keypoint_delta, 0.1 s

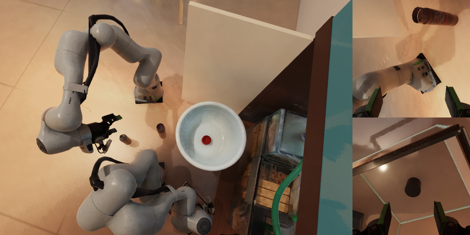R 79 1222 -173, -11 99 8, 38 12 -92, 63. L -294 917 256, 59 67 44, -44 73 -52, 88. Camera 1310, 0 95 30, 100 0 0

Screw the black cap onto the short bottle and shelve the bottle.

R495518503503503500507499491 L471531505525493474512496487
